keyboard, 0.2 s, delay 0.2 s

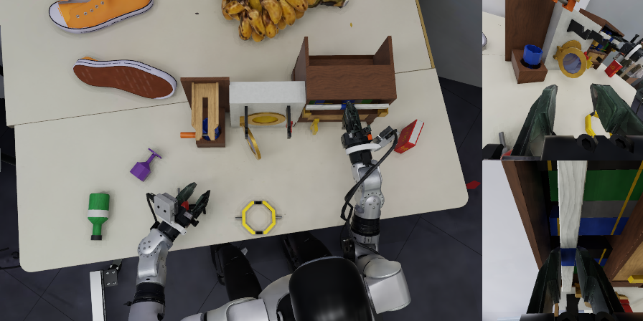R 250 925 312, -18 -1 98, 0 100 1, 15. L -94 976 127, 58 16 80, 77 -42 -48, 41. Camera 1106, 0 98 20, 100 0 0

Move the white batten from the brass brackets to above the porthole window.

R> a3 r2 s12 x15
